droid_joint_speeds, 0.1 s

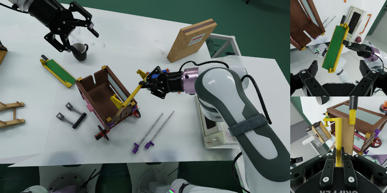R joints -4 -26 17 -132 66 118 28, 447 -84 362, 18 80 -58, -57 -39 -72, 15. L joints -5 6 -5 -80 -53 77 -27, 506 112 482, -25 -75 -61, 33 -66 68, 87. Camera 150 11 868, 43 -18 -89, -2 -98 19

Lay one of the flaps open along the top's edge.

[0.08, 0.10, 0.06, 0.10, 0.28, 0.12, 0.11, 1.00, 0.00, -0.30, -0.03, -0.61, -0.18, 0.22, 0.38, 0.00]
